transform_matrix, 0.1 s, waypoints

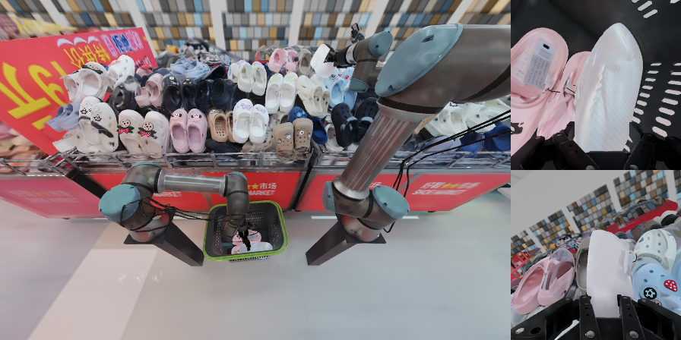R 726 -414 1221, 92 19 -36, 2 -90 -43, 35. L 57 67 176, -49 -15 -86, -74 -45 50, 83. Camera -263 0 1399, 68 0 -73, 0 -100 0
right matrix: 0.403 0.016 0.915 0.726 -0.392 -0.901 0.188 -0.414 0.827 -0.434 -0.356 1.221; gripper: 0.035
left matrix: 0.460 -0.742 -0.487 0.057 -0.881 -0.449 -0.148 0.067 -0.109 0.497 -0.861 0.176; gripper: 0.083

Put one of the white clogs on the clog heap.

right matrix: 0.385 0.013 0.923 0.729 -0.399 -0.899 0.179 -0.415 0.832 -0.438 -0.341 1.208; gripper: 0.001
left matrix: 0.464 -0.742 -0.484 0.047 -0.879 -0.453 -0.149 0.067 -0.109 0.495 -0.862 0.157
